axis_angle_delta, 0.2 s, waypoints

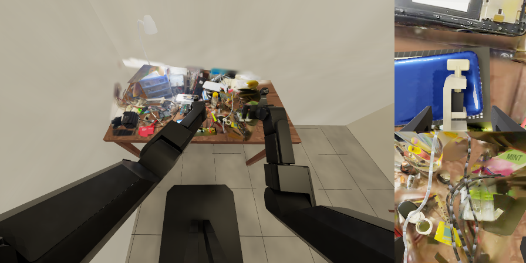R 611 -271 184, 71 0 -70, 0 -100 0, 99. L 652 24 61, 30 2 -95, 12 -99 2, 50. Base. Camera 216 27 645, 50 0 -87, 0 -100 0

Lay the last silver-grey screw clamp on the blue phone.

right position: 0.0 0.0 0.0; rotation: -0.31 -0.65 -0.69 0.1; gripper: 9.9
left position: -0.2 1.4 4.0; rotation: 0.24 0.23 -0.94 1.7; gripper: 5.0
base: 0.0 0.0 0.0
